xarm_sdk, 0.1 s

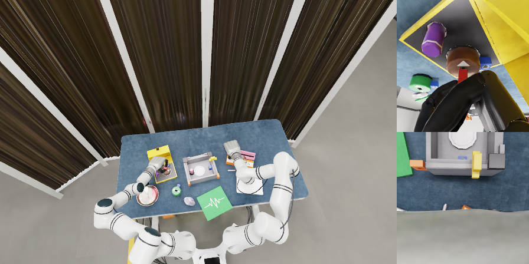R 473 -178 149, -2 29 -96, 99 16 2, 22, tips -17 98 107, -35 118 134, -30 86 77, -42 85 60, -61 80 54. L 464 220 59, -17 -48 -86, 94 -34 0, 11, tips 8 95 106, 32 109 137, 31 83 84, 45 84 68, 61 80 58. Camera -95 34 1296, 55 -3 -83, -10 -99 -3
right.set_servo_cartesian([473.1, -177.7, 148.8, 178.6, -17.0, 99.5])
right.set_gripper_position(178)
right.move_thumb(-16.9, 97.7, 106.9)
right.move_index(-34.9, 117.5, 133.6)
right.move_middle(-30.1, 86.3, 77.4)
right.move_ring(-42.0, 85.5, 59.8)
right.move_little(-61.0, 80.4, 53.8)
left.set_servo_cartesian([463.6, 220.1, 59.5, -179.9, 30.9, 70.3])
left.set_gripper_position(94)
left.move_thumb(7.8, 95.3, 106.1)
left.move_index(32.1, 109.2, 137.5)
left.move_middle(30.7, 82.9, 83.5)
left.move_ring(44.6, 83.9, 67.6)
left.move_little(60.8, 80.5, 57.6)

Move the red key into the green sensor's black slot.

right.set_servo_cartesian([472.9, -177.7, 148.7, 178.7, -17.0, 99.5])
right.set_gripper_position(226)
right.move_thumb(-16.6, 98.1, 106.1)
right.move_index(-34.9, 117.2, 133.5)
left.set_servo_cartesian([464.9, 221.0, 76.8, -180.0, 30.9, 70.3])
left.set_gripper_position(0)
left.move_index(32.1, 109.1, 137.5)
left.move_little(60.8, 80.5, 57.5)
